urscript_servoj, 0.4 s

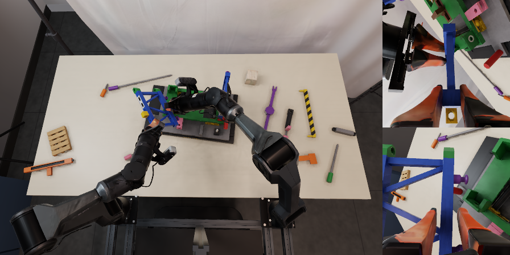R joints 36 118 -91 56 42 -17, 369 106 178, 16 75 -64, 37 -65 -67, 28. L joints -46 68 -32 77 40 22, 276 151 226, 87 -11 -48, -32 61 -72, 18. Camera 2 -3 980, 33 3 -94, 2 -100 -3
servoj([0.6280, 2.0530, -1.5836, 0.9857, 0.7276, -0.2998]) # right
rq_move(182) # right
servoj([-0.8098, 1.1814, -0.5598, 1.3443, 0.6990, 0.3820]) # left
rq_move(209) # left

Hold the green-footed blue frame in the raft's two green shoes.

servoj([0.6349, 1.8276, -1.4404, 0.7203, 0.6603, -0.2206]) # right
rq_move(183) # right
rq_move(255) # left
